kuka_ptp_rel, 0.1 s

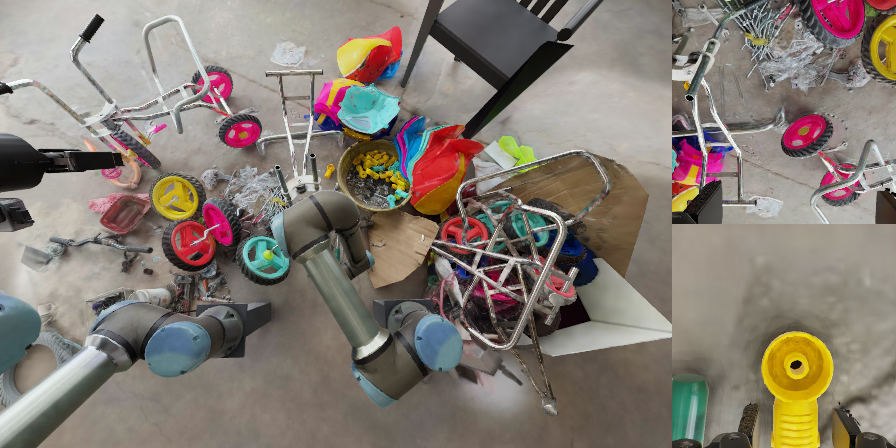R joints 121 -2 118 -206 -91 28, 234 -9 36, 0 1 -100, -7 100 1, 45. L joints 73 -128 113 -104 -81 -14, 372 372 889, 50 1 -87, 0 100 2, 88. Camera 147 -62 1290, 23 -1 -97, -2 -100 1

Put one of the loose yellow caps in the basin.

R: PTP_REL {A1 -0.02, A2 0.14, A3 -0.15, A4 0.01, A5 0.00, A6 -0.02}
R: GRIP(45.2)
